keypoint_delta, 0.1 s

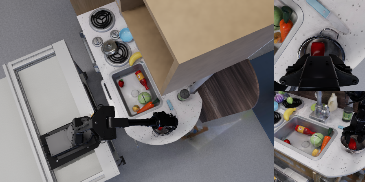R 113 956 74, -8 100 3, 88 8 -46, 39. Camera 1060, 0 97 23, 100 0 0

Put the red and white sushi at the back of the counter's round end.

R498518503503499498494499501
